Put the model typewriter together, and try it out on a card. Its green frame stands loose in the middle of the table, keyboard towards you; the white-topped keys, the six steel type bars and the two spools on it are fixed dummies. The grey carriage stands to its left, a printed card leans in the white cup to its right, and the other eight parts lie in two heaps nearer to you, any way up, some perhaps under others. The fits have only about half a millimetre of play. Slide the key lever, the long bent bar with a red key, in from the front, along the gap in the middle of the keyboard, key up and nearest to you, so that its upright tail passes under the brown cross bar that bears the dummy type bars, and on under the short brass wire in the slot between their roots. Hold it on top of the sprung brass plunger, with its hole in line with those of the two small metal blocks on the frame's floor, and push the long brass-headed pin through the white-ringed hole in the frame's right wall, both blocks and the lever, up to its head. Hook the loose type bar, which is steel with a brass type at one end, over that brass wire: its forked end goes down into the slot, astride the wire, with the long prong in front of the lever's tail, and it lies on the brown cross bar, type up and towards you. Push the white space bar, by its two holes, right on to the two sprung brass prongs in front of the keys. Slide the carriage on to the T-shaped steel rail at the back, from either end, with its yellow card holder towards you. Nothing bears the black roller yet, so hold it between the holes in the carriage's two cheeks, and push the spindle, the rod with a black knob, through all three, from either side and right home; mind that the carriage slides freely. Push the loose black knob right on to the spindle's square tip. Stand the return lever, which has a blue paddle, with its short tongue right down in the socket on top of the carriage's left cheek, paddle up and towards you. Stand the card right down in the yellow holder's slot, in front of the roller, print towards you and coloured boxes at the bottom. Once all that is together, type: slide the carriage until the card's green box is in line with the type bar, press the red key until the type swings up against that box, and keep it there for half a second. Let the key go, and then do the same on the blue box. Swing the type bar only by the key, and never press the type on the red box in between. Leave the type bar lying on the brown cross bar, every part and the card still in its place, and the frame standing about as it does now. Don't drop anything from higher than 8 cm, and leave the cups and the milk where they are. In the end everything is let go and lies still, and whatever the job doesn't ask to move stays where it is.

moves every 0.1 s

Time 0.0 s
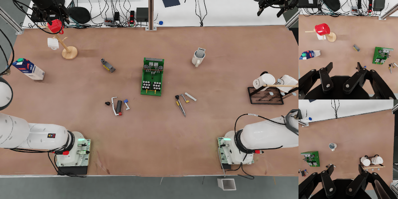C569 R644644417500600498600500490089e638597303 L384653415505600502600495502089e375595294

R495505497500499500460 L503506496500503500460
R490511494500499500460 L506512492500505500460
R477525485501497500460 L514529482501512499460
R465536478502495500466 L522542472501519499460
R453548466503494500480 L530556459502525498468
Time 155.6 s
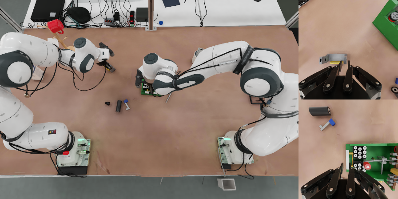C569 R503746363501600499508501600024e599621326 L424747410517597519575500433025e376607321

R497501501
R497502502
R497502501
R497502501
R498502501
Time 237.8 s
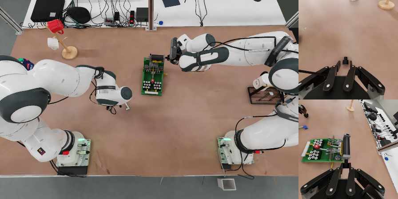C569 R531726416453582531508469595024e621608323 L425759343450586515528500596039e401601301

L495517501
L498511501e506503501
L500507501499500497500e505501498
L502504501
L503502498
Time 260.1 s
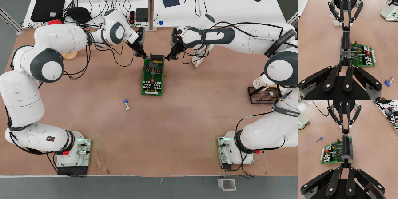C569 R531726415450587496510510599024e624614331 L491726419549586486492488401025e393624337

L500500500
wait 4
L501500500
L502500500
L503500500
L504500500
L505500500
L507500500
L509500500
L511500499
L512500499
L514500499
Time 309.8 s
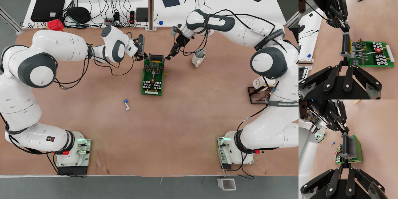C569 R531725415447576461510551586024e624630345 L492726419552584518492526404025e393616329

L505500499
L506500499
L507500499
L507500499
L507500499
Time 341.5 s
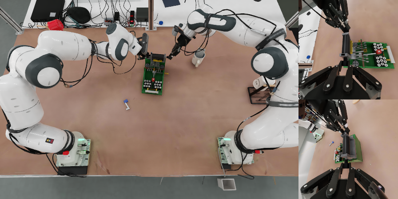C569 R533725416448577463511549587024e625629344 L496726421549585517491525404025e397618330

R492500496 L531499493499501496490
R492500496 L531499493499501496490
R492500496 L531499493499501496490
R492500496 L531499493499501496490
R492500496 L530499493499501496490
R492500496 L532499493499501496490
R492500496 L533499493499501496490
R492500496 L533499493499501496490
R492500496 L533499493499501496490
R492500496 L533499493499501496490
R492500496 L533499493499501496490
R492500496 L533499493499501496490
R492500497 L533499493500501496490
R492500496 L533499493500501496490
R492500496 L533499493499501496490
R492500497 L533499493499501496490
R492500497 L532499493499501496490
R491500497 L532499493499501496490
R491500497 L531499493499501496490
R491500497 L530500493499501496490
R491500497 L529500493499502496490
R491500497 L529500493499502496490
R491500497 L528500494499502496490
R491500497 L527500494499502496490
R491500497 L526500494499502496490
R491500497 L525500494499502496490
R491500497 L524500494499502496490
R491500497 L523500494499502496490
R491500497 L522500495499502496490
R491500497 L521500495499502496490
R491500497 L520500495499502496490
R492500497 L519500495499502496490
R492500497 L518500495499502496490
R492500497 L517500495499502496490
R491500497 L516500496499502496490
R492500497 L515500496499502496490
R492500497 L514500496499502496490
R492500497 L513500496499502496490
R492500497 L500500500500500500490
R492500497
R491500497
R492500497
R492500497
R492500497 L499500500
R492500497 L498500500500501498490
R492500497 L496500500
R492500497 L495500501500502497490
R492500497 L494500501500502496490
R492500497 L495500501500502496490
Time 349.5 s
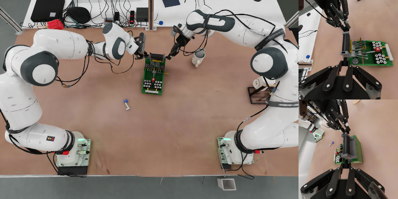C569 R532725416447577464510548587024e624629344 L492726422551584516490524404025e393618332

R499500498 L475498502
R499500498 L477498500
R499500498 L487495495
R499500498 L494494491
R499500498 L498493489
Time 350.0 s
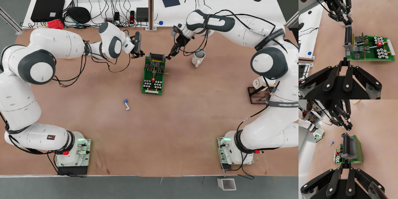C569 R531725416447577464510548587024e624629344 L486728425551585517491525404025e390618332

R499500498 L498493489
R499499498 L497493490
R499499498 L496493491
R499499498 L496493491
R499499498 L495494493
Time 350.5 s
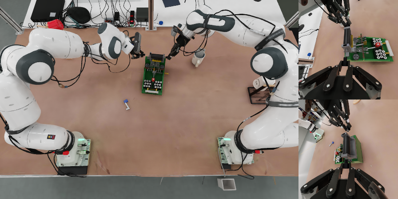C569 R531725416447577464510548587024e624629344 L486727423552584516490525404025e389617332

R499500498 L496495495
R499500498 L498497497
R499500498
R499499498
R499499498 L502502502
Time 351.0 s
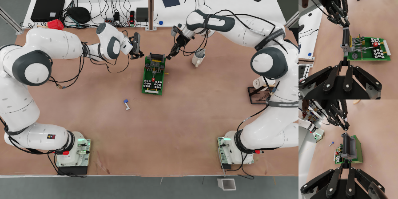C569 R531725416447577464510548587024e624629344 L485725422552584516490525404025e389615330

R499499498 L502502502
R499499498 L502501502
R499499498 L502501502
R499499498 L502501502
R499499498 L502501502
R499499498 L502501502
R499499498 L502501502
R499499498 L502501502
R499499498 L502501502
R499499498 L502501502
R499499498 L502501502
R499500498 L502502502
R499499498 L501502501
R499499498 L501501501
R499499498
R499499498
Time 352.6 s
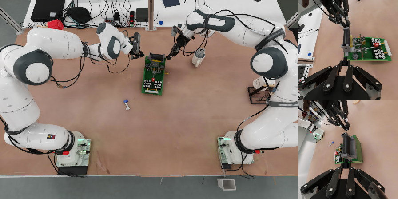C569 R531725416447577464510548587024e624629344 L485726422552584516490525404025e389616331

R499499498
R499499498
R499499498
R499499498
R499499498 L500500499501500501490
R499499498 L502500499
R499499498 L505501498
R499499498 L507500499502500501490
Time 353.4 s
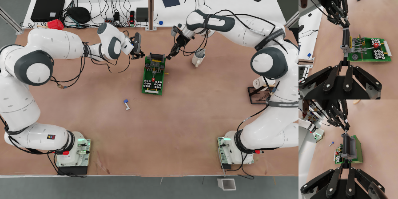C569 R531725416447577464510548587024e624629344 L486726422552584516489525404025e390616331

R499499498 L507500500
R499499498 L507500501
R499499498 L508500501
R499499498 L507501502
R499499498 L507501502502498500490
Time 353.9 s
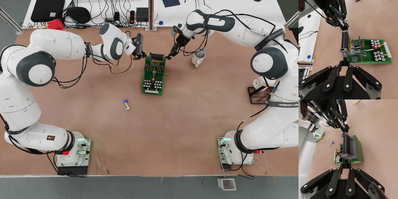C569 R531725416447577464510548587024e624629344 L489726421552584516488526404025e391616330

R499499498 L507502503
R499499498 L506502503
R499499498 L505502503
R499499498 L503501503
R499499498 L502501503
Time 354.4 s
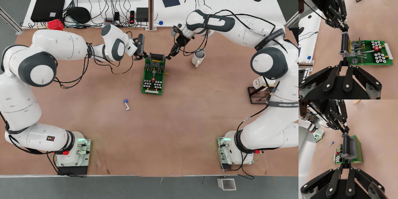C569 R531725416447577464510548587024e624629344 L491726420553583517488527404025e392617330

R499499498 L501501504
R499499498 L501501503
R499499498 L501501503
R499499498 L501501503
R499499498 L501501503
R499499498 L501501502
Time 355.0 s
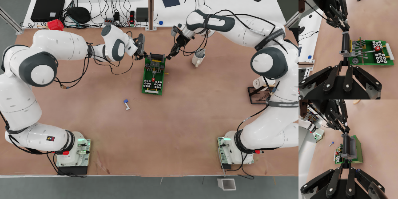C569 R531725416447577464510548587024e624629344 L492726421552583518490527404025e393617331

R499499498
R499499498
R499499498
R499499498
R499499498
R499499498
R499499498 L500500499
R499499498 L501500499
R499500498 L502500499
R499499498 L504500499
R499499498 L505500499
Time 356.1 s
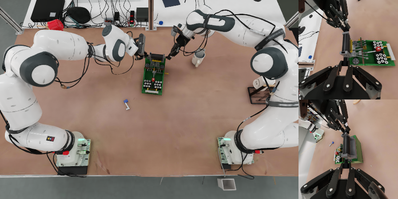C569 R531725416447577464510548587024e624629344 L492726421552583519490528405025e393617331

R499499498 L506500499
R499499498 L507500499
R499499498 L507500499
R499499498 L506500499
R499499498 L506500499
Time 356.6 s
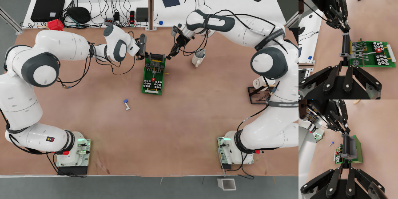C569 R531725416447577464510548587024e624629344 L494726421552583519490528405025e394618331

R499500498 L506500499
R499500498 L507500498
R499500498 L500500500
R499500498
R499500498
R499500498
R498500498 L501500500
R497500499 L502500500
R495500499 L505500499
R492500500499500500490 L508500499
R490500501 L510500499
R488500502 L512500498
R488500502 L513500498
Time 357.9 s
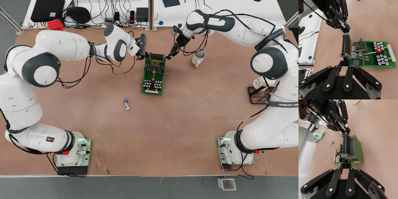C569 R531725416447577464510548587024e624629344 L494726421551584519490528405025e394618331

R487500502 L513500498
R489500501 L512500498
R490500501 L510500498
R492500501 L509500498
R493500501 L507500499
R493500501 L507500499
R493500501 L507500499
R493500501 L507500499
R493500501 L507500499
R493500501 L507500499
R493500501 L507500499
R493500501 L507500499
R493500501 L507500499
R493500501 L507500499
R493500501 L507500499
R491500501 L510500498
R489500502 L512500498
R484500502 L516500498
R480500503 L520500497
R480500503 L520500497
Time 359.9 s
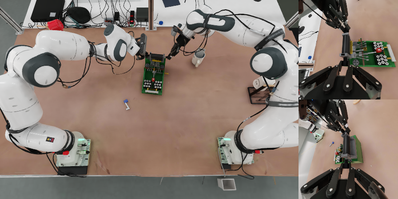C569 R531725416447577463510549587024e624629344 L494726421551584519490528404025e395618331

R479500503 L521500497
R478500503 L522500497
R481500503 L519500498
R484500503 L516500498
R487500502 L513500498
R490500502 L510500499
R492500502 L508500499
R493500501 L508500499
R493500501 L508500499
R493500501 L508500499
R493500501 L508500499
R493500501 L508500499
R493500501 L508500499
R493500501 L508500499
R493500501 L508500499
R493500501 L508500499
R493500501 L508500499
R489500502 L511500499500500499490
R486500502 L515500498
R479500503 L522500497
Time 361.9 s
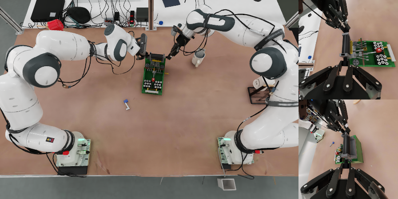C569 R531725416447576462510549586024e624630345 L494726421550584519490527404025e395618330

R472500504 L528500496
R472500504 L528500496
R471500504 L530500496
R469500504 L531500496
R474500504 L527500497
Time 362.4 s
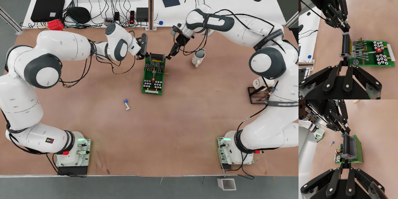C569 R531725416448577462510550586024e624630345 L494726421549585519490527404025e396617330

R478500503 L523501497
R479500503 L522501497
R482500503 L519500498
R485500503 L516500498
R488500502 L513500498
R491500502 L510500499
R492500502 L508500499
R493500502 L508500499
R493500501 L508500499
R493500501 L508500499
R493500501 L508500499
R493500501 L508500499
R493500501 L508500499
R493500501 L508500499
R493500501 L508500499
R493500502 L508500499
R493500502 L508500499
R493500502 L508500499501501498490
R493500502 L508500499
R493500503503501501490 L508500498503501498490
R493500503504501501490 L508499498504501497490
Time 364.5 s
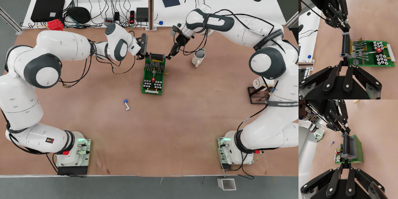C569 R531725416448577462510550586024e624630345 L494726421549585519490527404025e396617330

R493499504506501501490 L507499497506501497490
R493499505507501500490 L507499497507501497490
R493499505508501500490 L507498496507501497490
R493499506509501500490 L507498496507501497490
R493499506510501500490 L507498495506501498490
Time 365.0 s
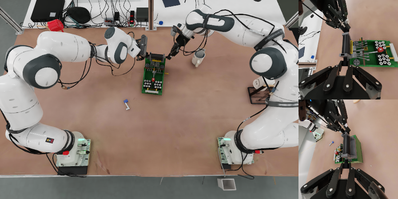C569 R531725416449578464510548587024e624629344 L494726421550583524491532406025e396617329

R493498507510501500490 L507498495506501498490
R493498507509501500490 L507498495505502498490
R493498507508501500490 L507498495504502498490
R493498507507501500490 L507498495503502499490
R493498506506501500490 L507498495502502499490
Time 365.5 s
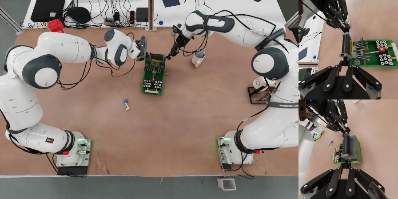C569 R531726416449579466510545589024e624627343 L494726421550582527491535407025e396617329

R493498506506501500490 L507498495
R493498506506501500490 L507498495
R493498506506501500490 L507498495
R493498506506501500490 L507498495
R493498506506501500490 L507498495
R493498507506501500490 L507498495
R493498506505501500490 L507498495
R493498506505501500490 L507498495
R493498507505501500490 L507497495
R493498507504501500490 L507497494
R493498507503501501490 L507497494500502499490
R493498507501501501490 L507496494
R493499507500501501490 L507495494499502499490
R493499507498501501490 L507495493498502499490
R493499507497501501490 L506494493497502499490
R494498507496501501490 L506494493496502499490
R494498507497501501490 L506493493496501499490
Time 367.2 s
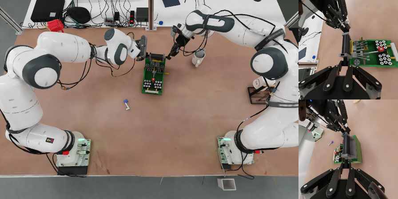C569 R531726416449578465510546588024e624628344 L494726421550583525490534407025e396617329

R494498507497501501490 L507493493496501499490
R496499507 L506493493496501499490
R497498507 L506492493496500499490
R497499508 L506492493496500499490
R498499507 L507492493496500499490
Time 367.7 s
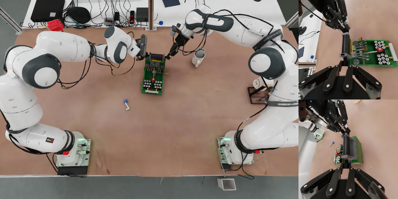C569 R530725416448576462509549587024e623631345 L493726421549584522490531405025e396617329

R499499507 L508492492497501499490
R500499506 L508492492
R501499506 L508492492
R502499506 L508492492
R502499506 L508492492
R503499506 L508492492
R503499506 L508492492
R503499505 L508493492
R503499505 L508493492
R503499505 L508493492
R502499505 L509493493
R501499505 L510494493
R498499505 L511495493
R496499505 L513496494
R494499505 L513496494
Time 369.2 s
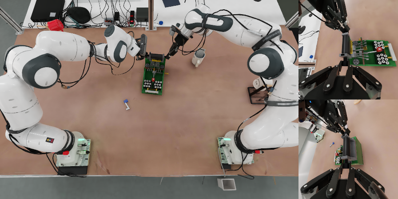C569 R529725416447576462509549587024e623632346 L493726421549584521490530405025e395617329

R492499505 L513497494
R492499504 L512497494
R491499504 L510497494
R492500504 L508497495
R493500504 L506498496
R495499503 L505498496
R497499503 L505498496
R498499503 L505498496
R499499502 L505498496
R499499502 L505498496
R499499502 L505498496
R499499502 L505498497
R499499502 L505498497
R499499502 L505498497
R499499502 L505498497
R499499502 L505498497
R499499502 L505498497
R499499502 L504498497
R499500502 L504499497
R500500502501500500522 L503499498
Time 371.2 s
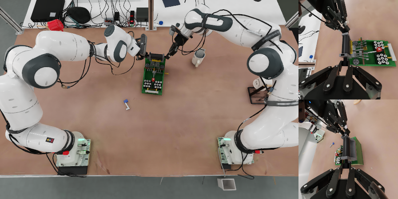C569 R529725416447576462509550586024e623632346 L493726421549585521490529405025e395617329

R500500501501500500522 L502499499500500499490
R500500501501500500522 L502499499500500499522
R501500499500500500515 L501500500500500500522
R505500496 L500498500500500500522
R507498495 L498497500500500500514
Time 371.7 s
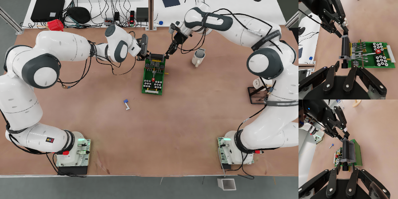C569 R527723419446576464511548587046e622632346 L496725420550584520489529405046e395617329

R510490496 L491493502
R512481498500499499500 L487488502
R514475497 L484480500
R517471495 L480472498499498501500
R517474492499497498500 L474475488494491501500
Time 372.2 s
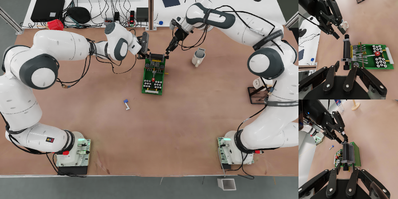C569 R528717422446577466511547588046e622631345 L497719420552583520489529405047e395615327

R517480491499497498500 L468482479489484501500
R515488489498497498500 L459502462480470503500
R514495488498498498500 L451518448473460504500
R513499487498498498500 L443531438468449506500
R513500488498498498500 L440536432467443507500
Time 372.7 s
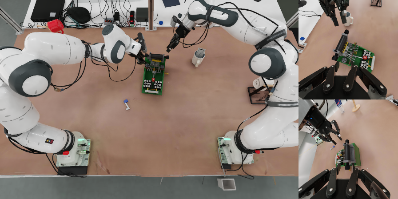C569 R528713422446577466511547588046e623630344 L490722405544589512529499404047e395608319

R513500487498498498500 L439537430467439509500
R513500487498498498500 L438536430469437510500
R512500489498498498500 L438535431471436511500
R510500490 L438535432473435512500
R507500493 L439534434477436514500
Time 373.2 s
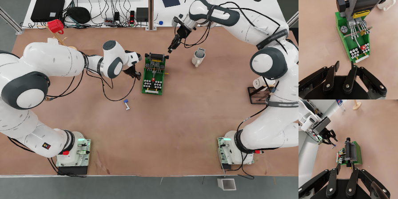C569 R531713420447577464511549587046e624629344 L475738379527596500589475461047e397603309

R504501495 L450523453485454512500
R502501497 L450522453486454513500
L450523452487451514500
R500501502 L446527446486445517500
R499501503 L451523452489452515500
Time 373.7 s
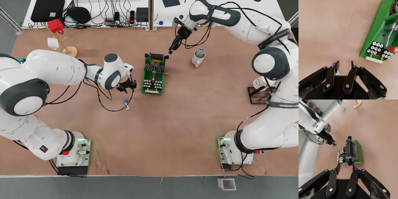C569 R532712418448577463511549586046e624627343 L465748361515599492597487521047e398602305

R499501504 L457517460492461513500
R499501504 L466507477496475509500
R499501504 L472500489499486506500
R499501504 L477495498501493504500
R499501503 L479494500502496503500
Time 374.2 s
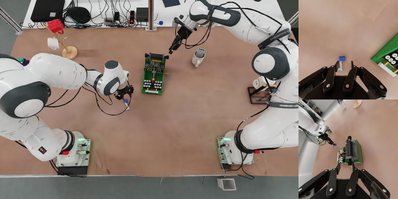C569 R532713418448577463511549587046e624627343 L459754351509599487585499552047e399602303

R498501503 L480493500502498502500
R498501503 L480494500502499502500
R498501502 L483494499
R498501502 L488495499
R498501502 L495497499
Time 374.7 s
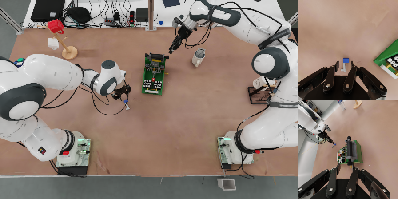C569 R532713419448577464511548587046e624627343 L454753351507599489585500553047e397600301

R498501501
R498501501 L502502500
R498501501 L502503501
R498501501 L502503502
R498501501 L502503502
R499501501 L502503502
R499501501 L502503502
L502503502
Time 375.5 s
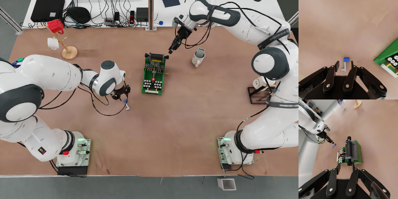C569 R532713419448577464510548587046e624627343 L454752351507599489585500553047e396599300

L502503502
L502503502
L502503502
L502503503
L502502503
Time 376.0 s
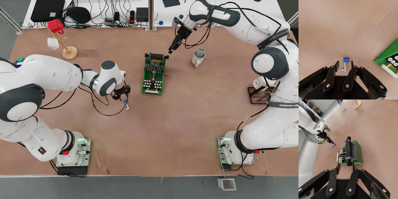C569 R532713419448577464510548587046e624628343 L454753351507599489585500553047e397600300

L501501502
hold
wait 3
L499503500
L500506499
L500514498500499500500
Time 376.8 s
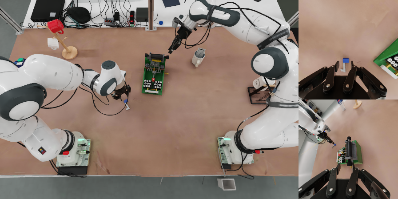C569 R532713419448577464510548587046e624628343 L454753351507599489585500553047e398600301

L501522496
L501526495
L502526494
L503521494
L504515495
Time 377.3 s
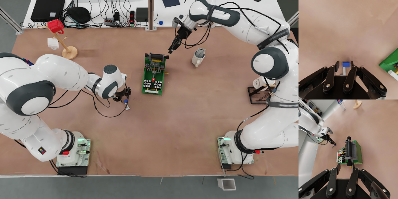C569 R532713419448577464510548587046e624628343 L454762351506599490585500553047e402603306

L505508497
L505504498
L504501498
L504500497
L504500497
L503500497
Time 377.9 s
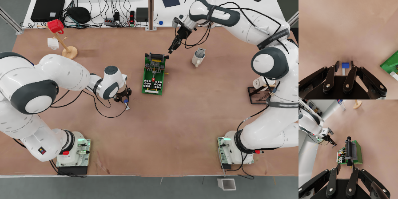C569 R532713419448577464510548587046e624628343 L454763351506599490585501553047e403605307

L503500497
L502500498
hold
hold
hold
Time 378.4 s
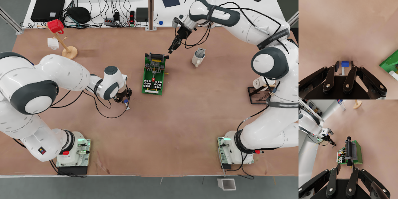C569 R532713419448577464510548587046e624628343 L455763350507599489584500554047e403605307

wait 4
L500501500
hold
L500502500
hold
L500501500499499500460
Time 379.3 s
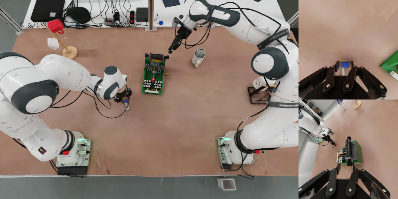C569 R532713419448577464510548587046e624628343 L455764350507599489584500554047e403605307

L500501500499499500460
L500500500499500500460
L500500500500500500472
L501497500500500500472
L501495500500500500473
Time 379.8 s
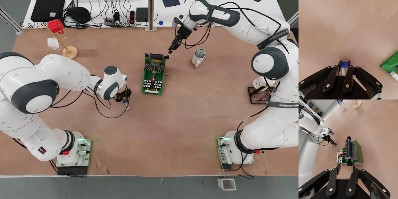C569 R532713419448577463510548587046e624628343 L455764350507599489584500554028e403605307

R498493497502499500482 L501486500
R497487493504498500482 L500477499
R492469484510495500482 L505465500497506497490
R488454475515492500500 L509454502496511495490
R483441462521489500500 L521446506492523488490
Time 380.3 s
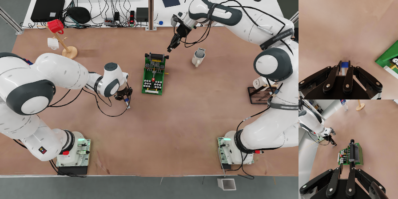C569 R528705416449579466505542591028e623622338 L458758351510598485588498548028e401603306

R480435453526487499500 L530444510490533482490
R478440442531483497500 L540445514489542474490
R477448436534481495500 L546448517489547470490
R477458431537478492500 L551451519491548465490
R477465430539476490500 L554456520492548462490
